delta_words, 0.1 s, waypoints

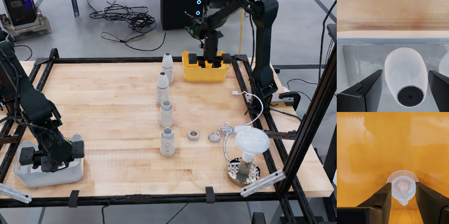R 180 791 1115, 0 100 -2, 100 0 5, 22. L -338 781 590, -2 100 1, -98 -1 -20, 42. Camera 813, 0 68 74, 100 -1 0

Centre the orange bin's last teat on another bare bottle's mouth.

R right 0 tipaway 0 close 7 L up 21 tipaway 0 close 42
